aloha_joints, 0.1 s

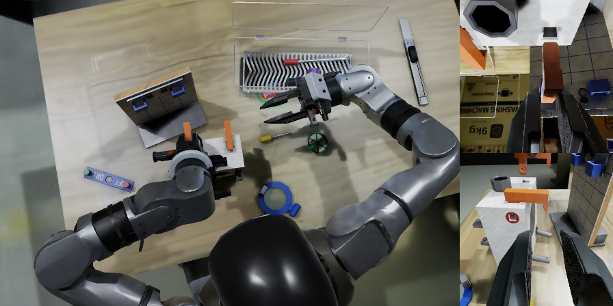R joints -36 -81 59 10 81 -31 67, 252 -138 139, 19 97 -14, 98 -20 -2, 22. L joints -108 55 -77 -36 27 -11 -77, 267 12 178, 62 -20 -76, 32 95 1, 11. Camera 100 19 931, 15 -8 -99, -46 -89 0
[-1.892, 0.960, -1.346, -0.626, 0.474, -0.186, -1.337, 0.13, -0.628, -1.410, 1.028, 0.172, 1.411, -0.542, 1.177, 0.26]

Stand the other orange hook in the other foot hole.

[-1.888, 0.964, -1.347, -0.621, 0.480, -0.187, -1.327, 0.00, -0.628, -1.411, 1.028, 0.172, 1.411, -0.542, 1.177, 0.26]
